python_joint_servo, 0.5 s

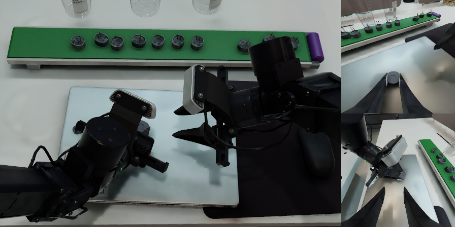R joints 17 97 61 -23 -49 -52, 321 -59 108, 6 84 -55, 100 -9 -2, 43. L joints -46 104 42 29 -14 -8, 346 10 40, 74 -41 -54, -48 -88 1, 27. Camera -2 -4 724, 48 -5 -87, -2 -100 5
right.servo_j([0.300, 1.689, 1.064, -0.393, -0.861, -0.911])
right.gripper.move(0.043)
left.servo_j([-0.803, 1.807, 0.741, 0.511, -0.251, -0.139])
left.gripper.move(0.027)

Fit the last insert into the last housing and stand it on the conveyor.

right.servo_j([0.304, 1.552, 0.876, 0.000, -0.889, -0.391])
left.servo_j([-0.806, 1.636, 0.758, 0.386, -0.235, -0.393])
left.gripper.move(0.000)
